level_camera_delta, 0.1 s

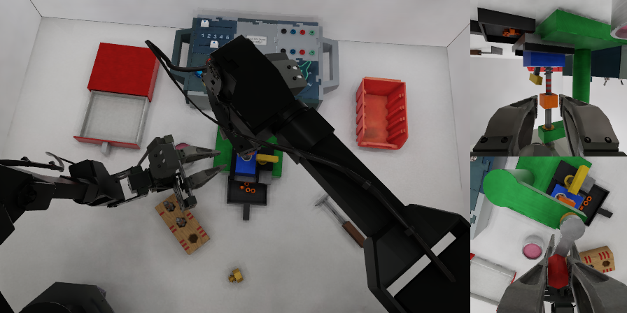R -2 545 221, -1 100 0, 37 1 -93, 18. L -26 668 195, 89 27 36, -37 0 93, 26. Camera 774, 1 96 29, 100 -1 0

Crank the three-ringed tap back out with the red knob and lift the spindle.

R526505536500503498482 L500500500500500500501
